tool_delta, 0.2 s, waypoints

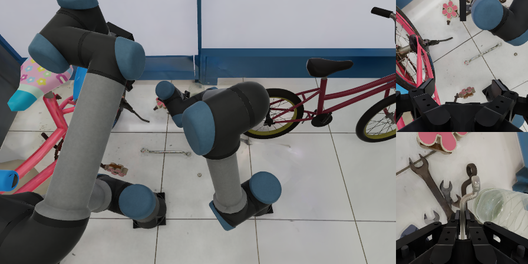R -80 990 663, 23 91 34, 49 -41 77, 6. L -267 584 485, 0 100 1, 83 1 -56, 85. Camera 1054, -2 89 46, 100 2 0

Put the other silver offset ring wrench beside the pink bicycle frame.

R510486464499501500494 L500500500
